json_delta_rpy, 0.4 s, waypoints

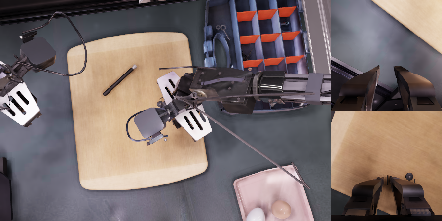R 128 -8 31, -12 27 -96, 91 42 0, 11. L 194 293 123, 0 0 -100, -82 -57 0, 21. Camera 14 24 888, 15 -2 -99, -14 -99 0

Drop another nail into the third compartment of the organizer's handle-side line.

{"right": {"position": {"x": -4.6, "y": 2.3, "z": -2.2}, "rotation": {"roll": 0.3, "pitch": -0.2, "yaw": 0.7}, "grip": 0.22}, "left": {"position": {"x": 0.0, "y": 0.2, "z": -0.1}, "grip": 0.41}}
